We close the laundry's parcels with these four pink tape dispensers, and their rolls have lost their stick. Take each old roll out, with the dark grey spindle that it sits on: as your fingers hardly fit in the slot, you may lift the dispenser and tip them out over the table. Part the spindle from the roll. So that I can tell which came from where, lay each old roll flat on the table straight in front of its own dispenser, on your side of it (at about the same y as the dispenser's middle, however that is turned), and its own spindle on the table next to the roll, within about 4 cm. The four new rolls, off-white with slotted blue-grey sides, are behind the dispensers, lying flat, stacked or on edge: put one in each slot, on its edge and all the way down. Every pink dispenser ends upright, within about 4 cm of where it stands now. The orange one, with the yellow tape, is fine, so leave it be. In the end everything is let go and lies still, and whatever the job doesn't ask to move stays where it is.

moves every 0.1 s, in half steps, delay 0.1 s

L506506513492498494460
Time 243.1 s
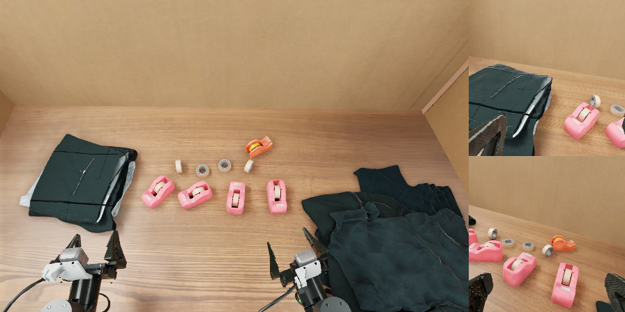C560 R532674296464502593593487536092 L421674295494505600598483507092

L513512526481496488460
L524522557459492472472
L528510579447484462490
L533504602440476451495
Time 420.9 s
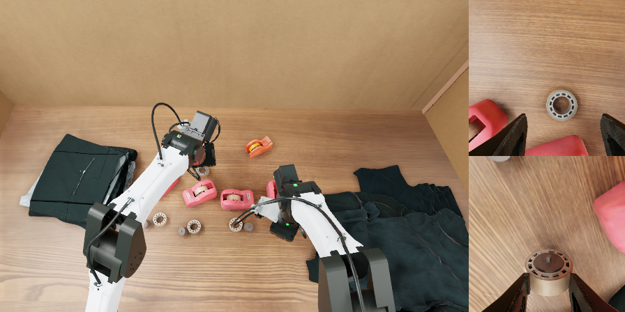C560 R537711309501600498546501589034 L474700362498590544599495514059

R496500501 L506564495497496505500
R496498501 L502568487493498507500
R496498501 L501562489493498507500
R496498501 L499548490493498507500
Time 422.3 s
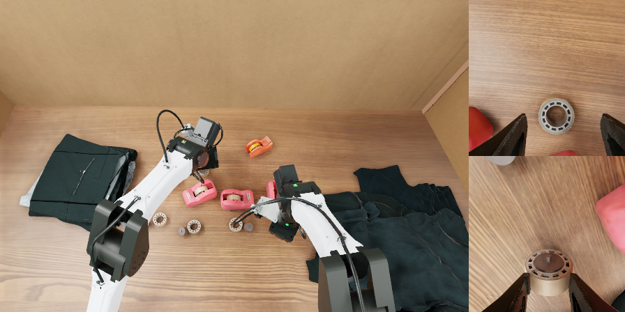C560 R536711309499600498547502588034 L475705363497590544599495515059

L499530493494500505500
L499530493494500505500
L499530493494500505500
L499530493496500504500
L499528493496500504500
L499524493497500505500
L499522493
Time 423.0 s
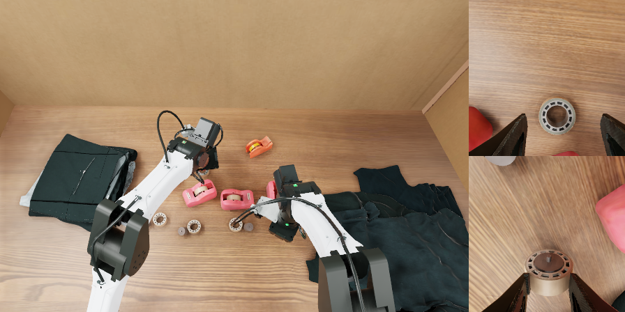C560 R536711309499600498547502588034 L475706362497590544599496515059

L499522493
L499522493
L497522494
L499522496
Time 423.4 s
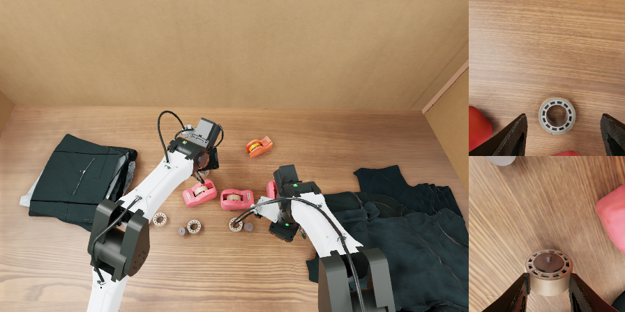C560 R536711309499600498547502588034 L475707362497590544599496515059

L499518496
L500516497
L500514497
L500514497
R500500503505500506500 L499526496494500503500
R501500501509500513500 L499540493493500504500
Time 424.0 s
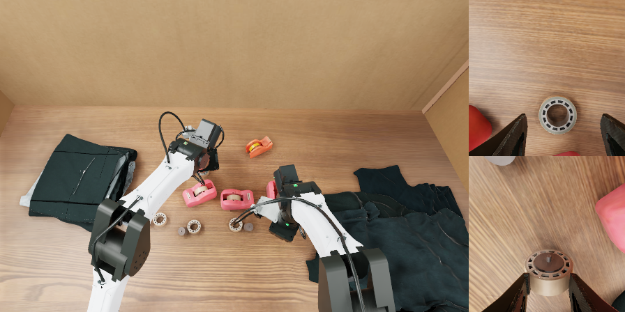C560 R537711310499600499548502588034 L475708362496590543599497515059

R503500497514498525500 L500548492491500505500
R501500483515496535500 L502546490491502505500
R497498479519494542500 L502546490491502505500
R491496478520492544500 L498544491491500505500
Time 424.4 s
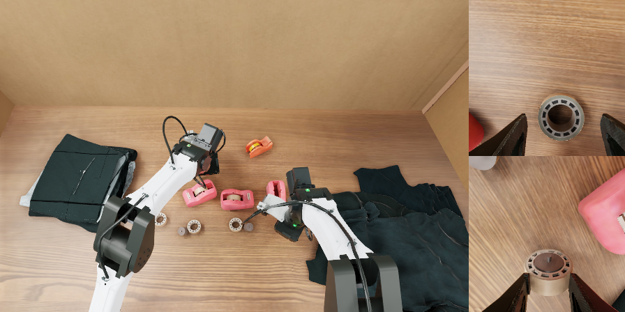C560 R539712312482598511551500586033 L475716360494592538599501515059

R486498478514490533500 L497532494494500503500
R484498479515488535500 L499524496496500501500
R484498482519490539500 L499520496497500503500
R487496479520492541500 L499512499
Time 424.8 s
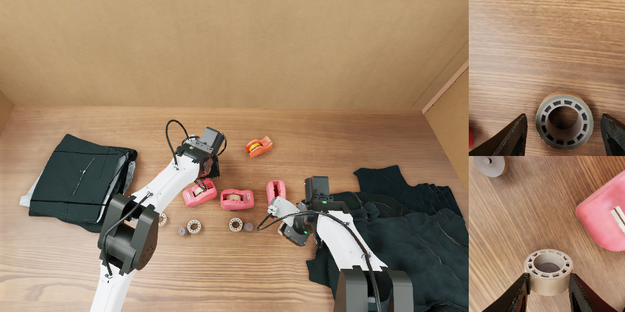C560 R540713311468593518550501586033 L475719360493593536599502515059

R484496479520490541500 L499504499500500500500
R480494480514490530500
R477494483514490528500
R475496487517492528500 L500494500
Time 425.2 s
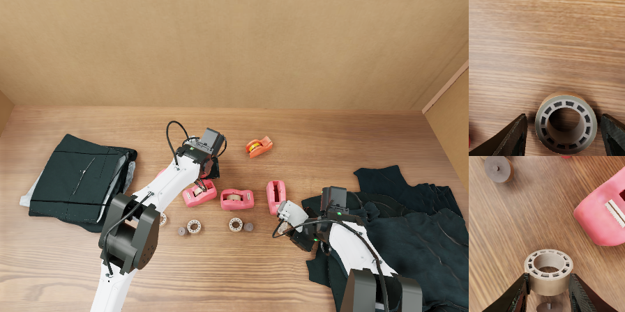C560 R540713311454585525549501587033 L475720359493593536599502515059

R477502486517494533500 L500494500
R474504483516494536500 L500494500
R473506482514492536500 L500494500
R471510477510492532500 L500494500
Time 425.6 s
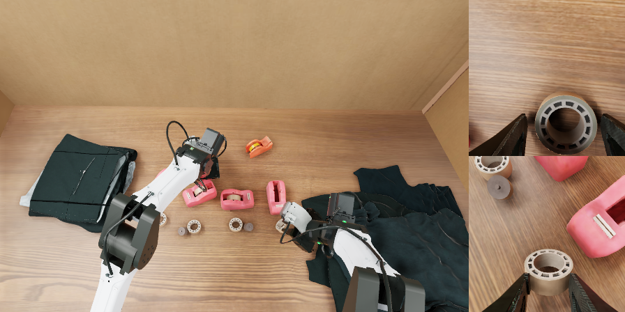C560 R539713313441573535549499587033 L475720359493593536599502515059

R474506477504492523500 L500494500
R478504479501494516500 L500494500
R483504481498494510500 L500494500
R487506479498496507500 L500494500
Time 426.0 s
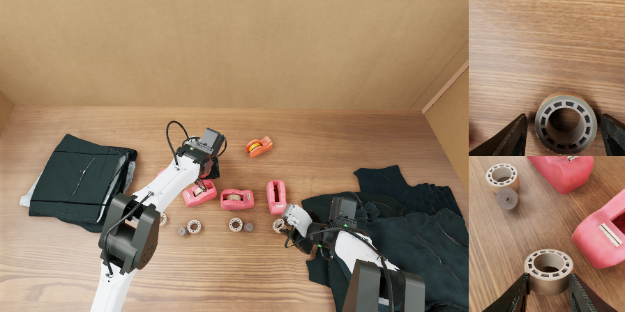C560 R537712312436568535548500588033 L475720359493593536599502515059

R488508481498496504500 L500496500
R491508481 L500496500
R491508481 L500496500
R491508481 L500494500
R491508481 L500496500
R491508481 L500496500
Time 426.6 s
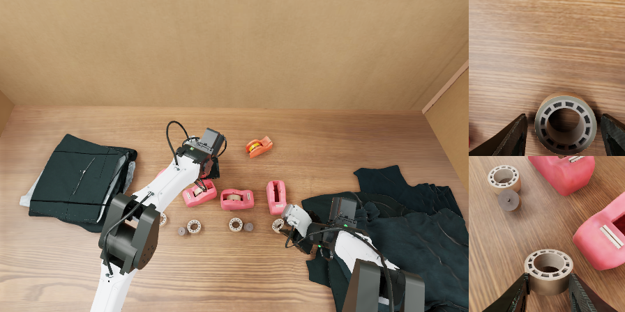C560 R537713312435568535547500588033 L475720359493593536599502515059

R491506484 L500496500
R493504490 L500496500
R496500496 L500496500
R497500497 L500496500
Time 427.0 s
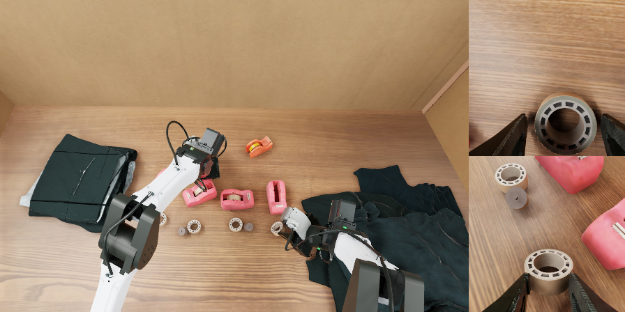C560 R536713310435568534547501588033 L475720359493593536599502515059

R497500497 L500496500
R497500497 L500496500
R497500497 L500496500
R497500497 L500496500
L500496500
L500496500
L500496500
L500496500
L501496501
L501496501
L501496501
R506500500501500501490 L501496501
R513498502 L501496501
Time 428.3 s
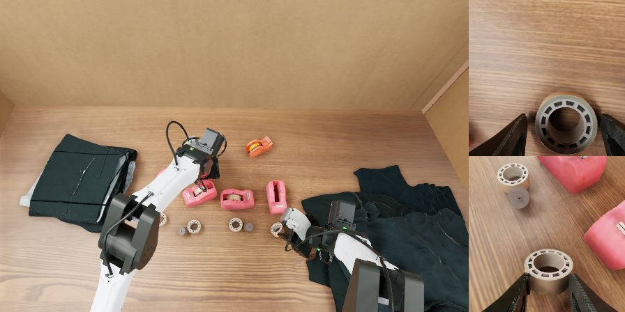C560 R536713310434567533547502589033 L475720359493593536599502515059

R520500504 L501496501
R521500505 L501496501
R516500509 L501496501
R512496513 L501496501
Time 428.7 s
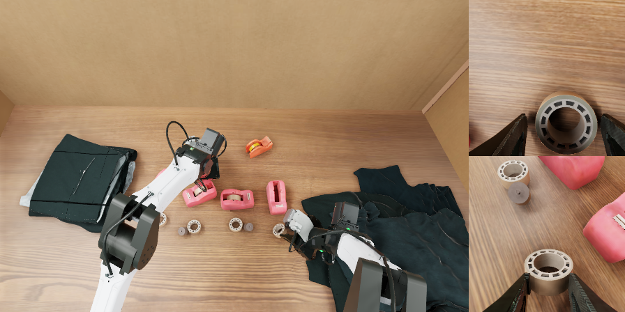C560 R538714309434567533546502589033 L475720359493593536599502515059

R509494516501500499514 L501496501500500500476
R509494516501500499513 L501496501500500500476
R510494518501502499509 L501496501500500500489
R509496516 L500496503500500500494
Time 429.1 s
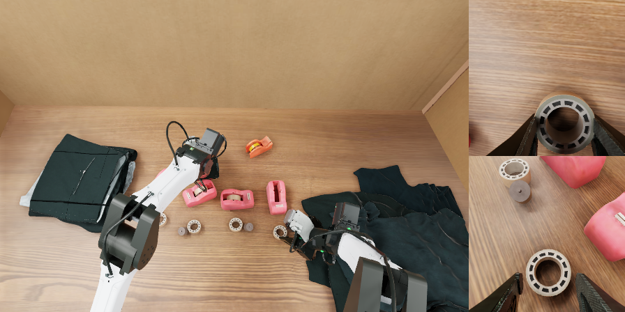C560 R538714309434567533546502589045 L475720359493593536599502515042

R509496516 L500496503500500500494
R509496513 L501496504500500500495
R506488513 L505462514510500496505
R506480513 L513430526517500492500
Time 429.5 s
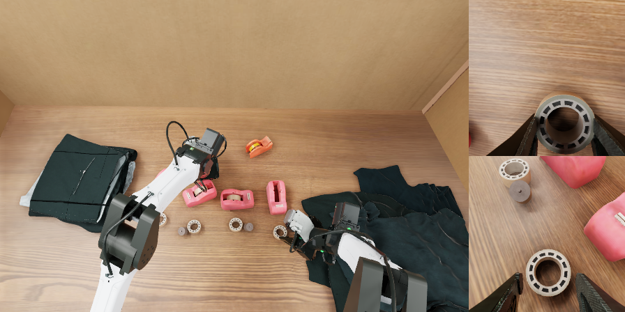C560 R538714309434567533546502589045 L475720359492593535599502515042

R503462516 L513398526523500490500
R500442518506502497500 L511376525528500489500
R499424525503504497490 L510370518528502489500
R497418527499506499490 L508380509526504490500
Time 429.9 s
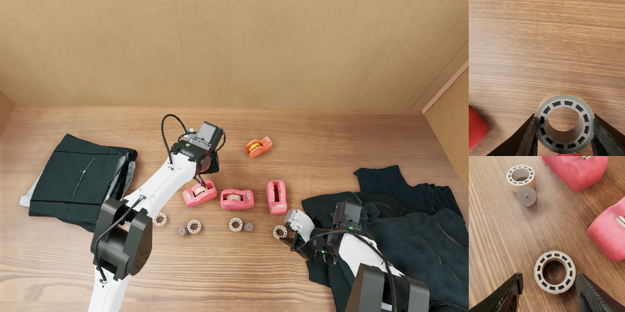C560 R537709307433567532547505588041 L476704362497589545599496514042

R494416529486514499495 L521416481525524489500
R493414531474520501500 L534450456525544489500
R497412535455532503500 L558480421523574487500
R501414540440542505500 L579496402525598486500
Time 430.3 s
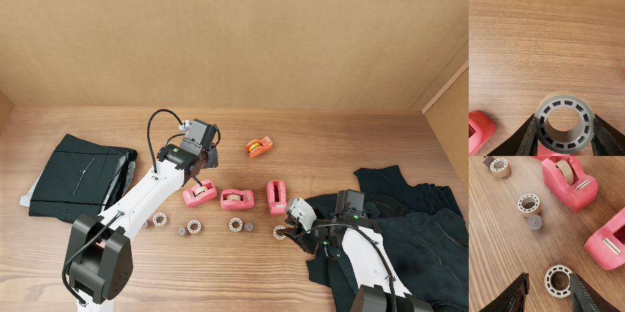C560 R535696309432569525552521583036 L480691358512578561599486498042

R502418544427552506500 L591504389526612487500
R503428543416556508500 L595506385526618487500
R501434540413558508500 L601494385532622485500
R501436543415556507500 L608478387538626479500
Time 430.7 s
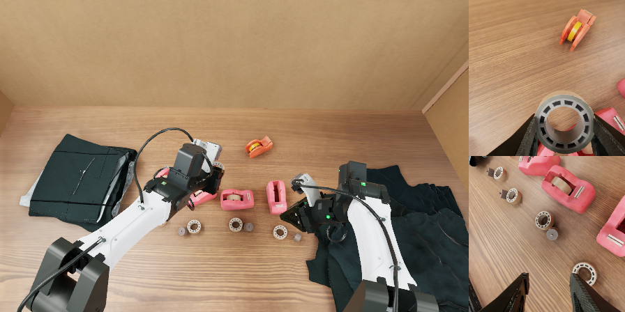C560 R534681313431572510566556551036 L492691343550567556583483447042

R495450537426550505500 L611464384541628474500
R493464534439542504500 L613458380544630471500
R486484523453532502500 L602466387541618471500
R479496519466524501500 L593478397537604472500
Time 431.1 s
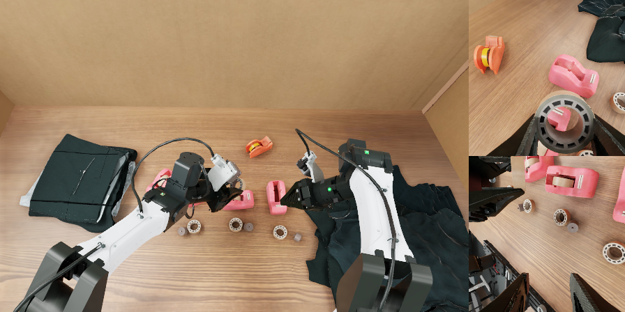C560 R533674317429571500570570513036 L507685328582550528537490408042

R474508513479514500500 L573508426525574480500
R472514511487510501500 L558526454516550485500
R478514509493506501500 L538528477509530489500
R481518503492504500500 L526526487505518493500
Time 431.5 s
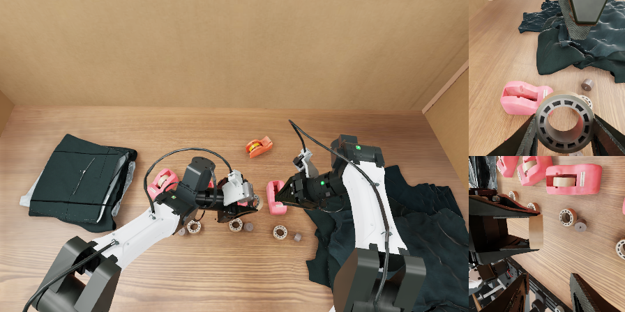C560 R529675318429570499570571504036 L517686319590542508509498400042

R489512499492502500500 L517520492503512495500
R492508500 L513518494500510494500
R494508500 L509520495497508497500
R496508498 L506524495496508498500
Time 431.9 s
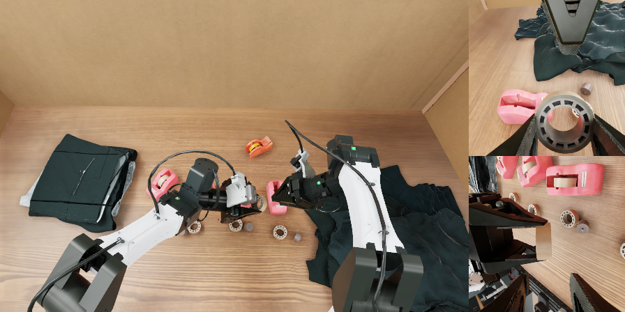C560 R528676318429570498570571502036 L518686319591540508508501400042

R496508498 L506524495496508498500
R496508498 L506524495496508498500
R496508498 L506524495496508498500
R496508498 L505524493496508498500
R497508500 L505524493496508498500
R499508501 L506518495497508500500
R499506501 L504512496499506499500
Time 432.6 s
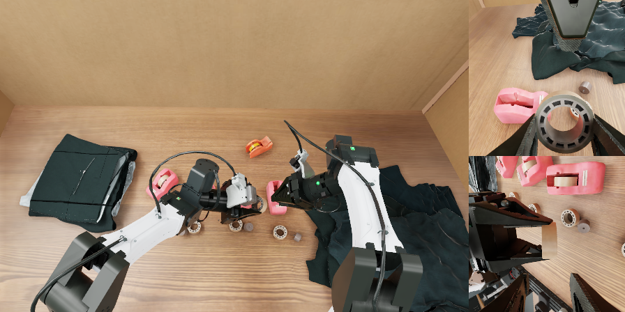C560 R527676318429570498570571501036 L518687319591540506507500400042

R499506501 L504512496499506499500
R499506501 L504512496
R499506501 L504512496
R499506501 L504512496
R500504500 L503512497
L504508499
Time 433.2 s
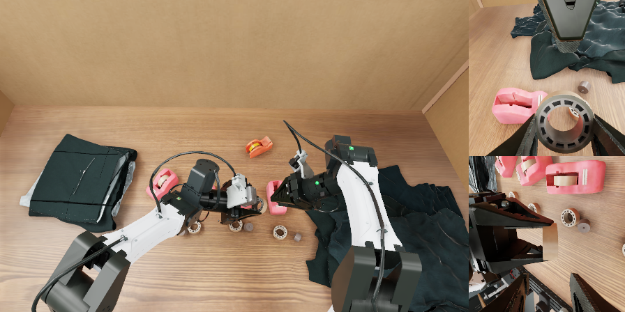C560 R527677318429570497570571501036 L518689318591541505505499400042

hold
L503496500
L503496503
L503496503
L503496503
L503498503
L503498503
L503496503
L503496503
L503496503
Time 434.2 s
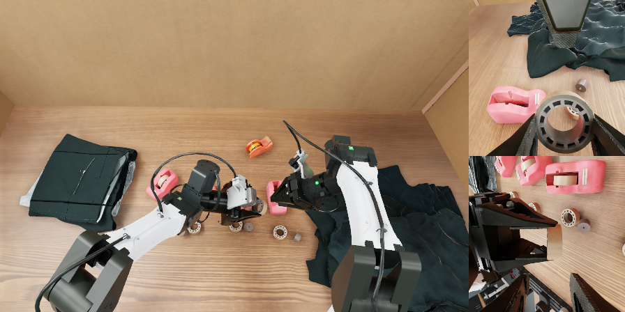C560 R527677318429570497570571501036 L518689318591540503504498400042

R499506501 L503496503
R494512503 L503496503
R486522502 L503496503
R479532497 L503496503
R483524493 L503496503
R485520492 L501496501
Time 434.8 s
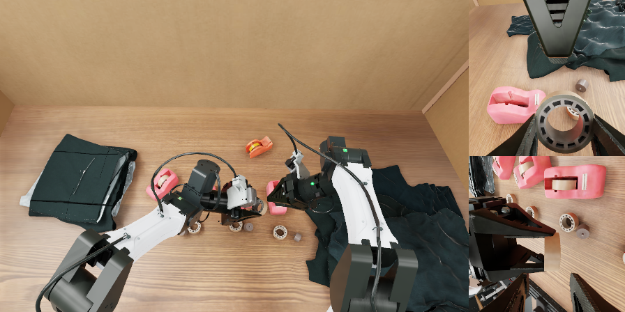C560 R525681319429570497570571502036 L519689318591540503504499400042

R486518496
R485516495
R486512494
R488512495
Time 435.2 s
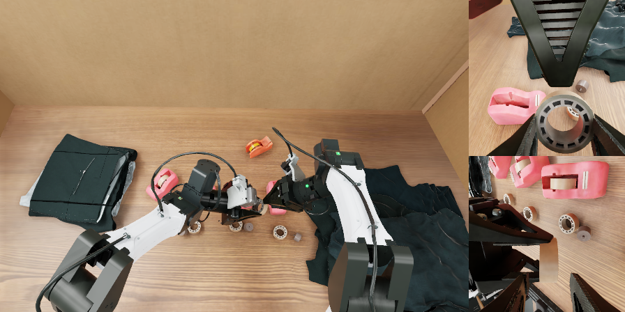C560 R523684319429570497570571501036 L519689318592540503504499400042

R485510495
R485508495
R488506495
R493502495
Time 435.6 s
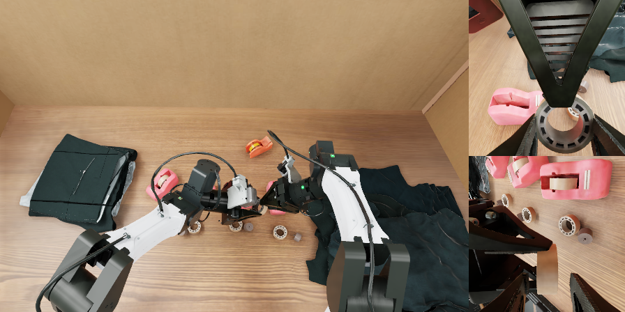C560 R521686319429571497571571501036 L519689318592540503504499400042

R496500496
R496498496
R496498496
R496498496
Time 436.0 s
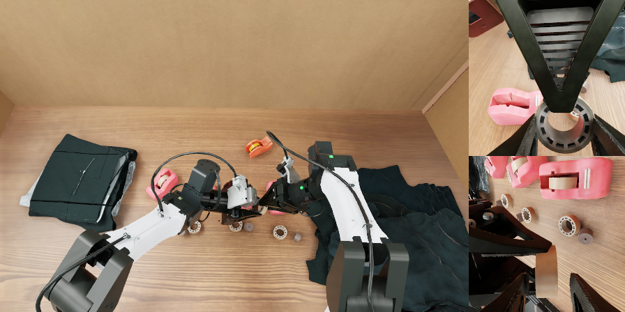C560 R521686319429571496571571500036 L519689318592540503504499400042

R496498496
R497496497
R497496497
R497496497
R497496497
R497496497
R497496497
R497496497
R496494498
R497494500
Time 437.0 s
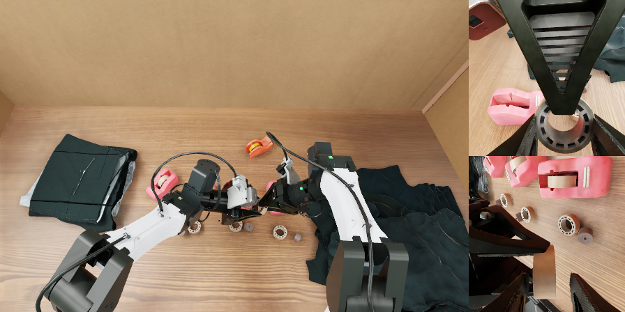C560 R521687318429571496571571500036 L519689318592540503504499400042

R497492500
R500492500
R500492500
R499492501
R499492501
R500492500
R500492500
R499492501
R500492500
R500492500
R499492501503502503473
R500492500503502503473
R499492499501502501488
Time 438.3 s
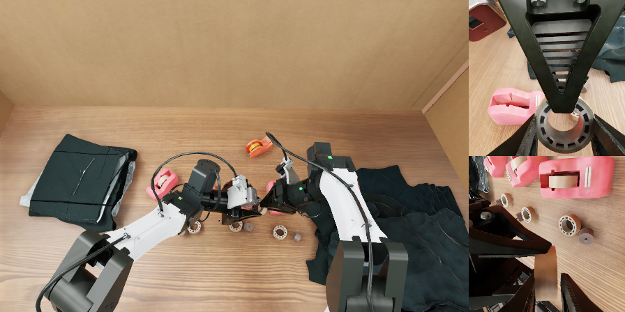C560 R520686318428570496570572500015 L519689318592540503504499400042

R503496500501500499494
R503496500501500499494
R503496500501502499494
R503496500501502499504 L499498501500500500517
R503496500 L499498501500500500517
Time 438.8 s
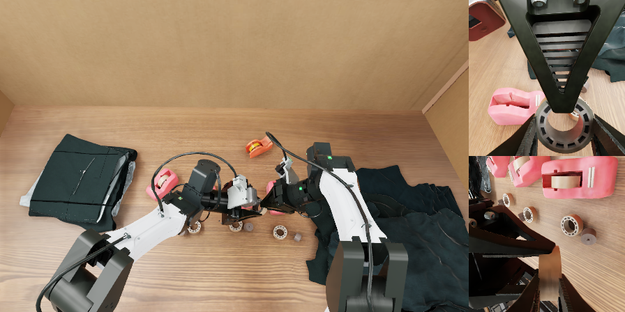C560 R520686318428570496570572500015 L519689318592540503504499400048

R503494500 L499498501500500500510
R503494500
R503494500
R503494500
R506496500 L491492502
R508498500 L483486502
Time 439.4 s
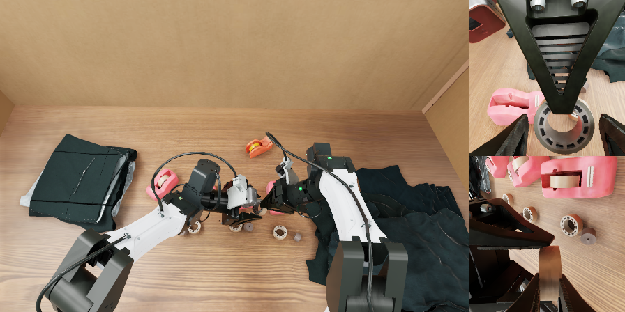C560 R520687318428570496570572499015 L519689318592540503504499400057

R515504502504500496500 L462468499500496503500
R521508505506500495500 L439448501500492503500
R530510519520504480500 L425444506498474515500
R542510535530508465500 L421462501490460528500
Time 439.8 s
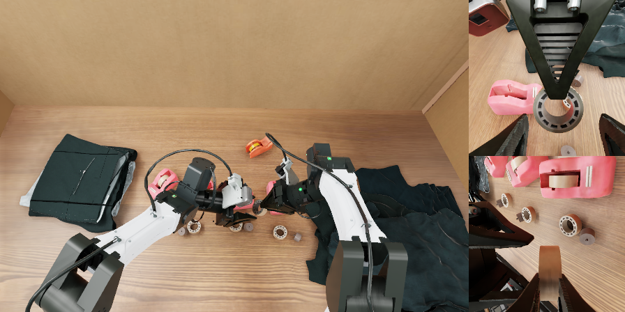C560 R521688319430571499571570502015 L512684317590544504507495400057

R555504550543516443500 L421496499482440546500
R562498563549524426500 L413524502473422559500
R567504566553530415500 L410538508471412566500
R573512566553534412500 L413536511472408568500
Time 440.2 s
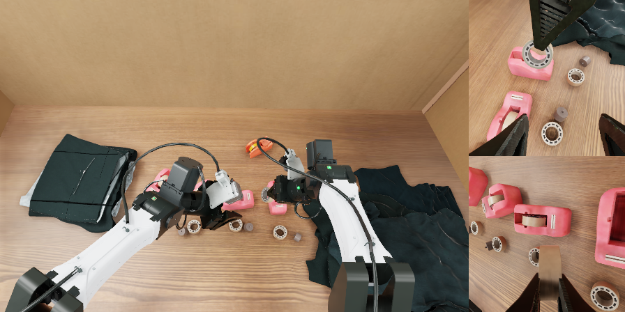C560 R526688331454584529589544516015 L500684313571568519537487408057

R575524554542534422500 L417524521480412564500
R571528541532532431500 L421508528488414559500
R554532524518526451500 L435514529495430545500
R538532512512520468500 L450532526497444535500
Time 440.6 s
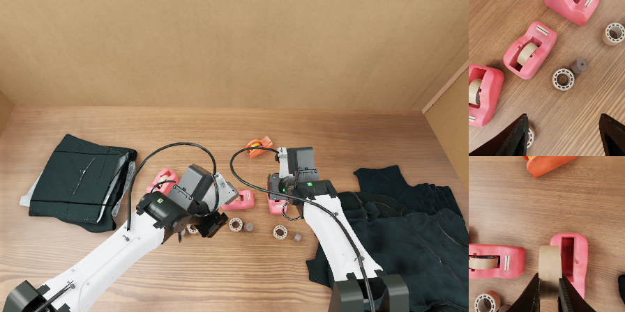C560 R532693339487585552599509511015 L489686313535589530572495431057

R525528504507514481500 L464542519497462524500
R518528500501510486500 L475538511499476517500
R516518499499508490500 L484524509501484510500
R513510502499506493500 L488522505500490508500
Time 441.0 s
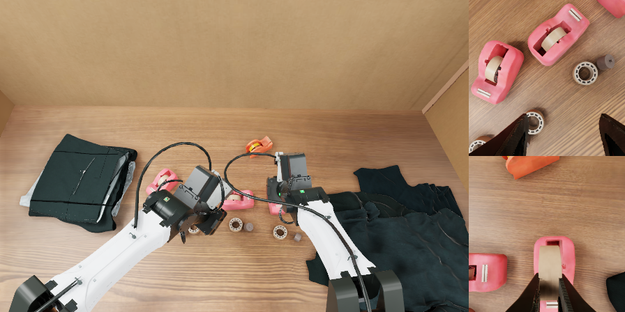C560 R533696339492584554600504508015 L487689315527591532579498438057

R513510502499506493500 L489522502500492508500
R513510502497506494500 L489522502500492508500
R513510502497506494500 L490522501500494508500
R510510502497504494500 L490522501498494507500
